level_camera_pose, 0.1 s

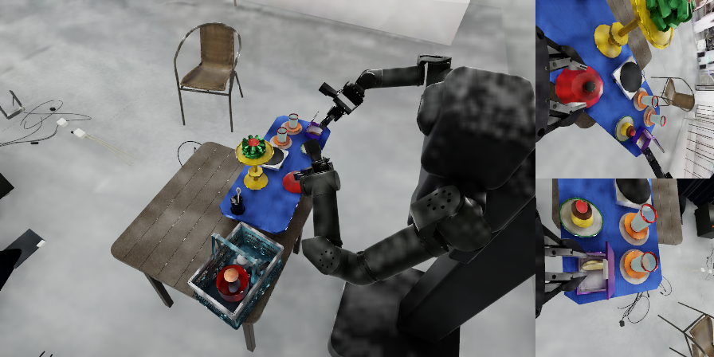R 259 986 1201, -49 86 13, 44 11 89, 25. L 136 956 863, -30 69 66, 91 0 41, 55. Camera 1192, 0 75 66, 100 0 0
R565747550451586513544511589025 L534739466470569566591500541055

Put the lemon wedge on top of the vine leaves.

R563747551451586514545512589024
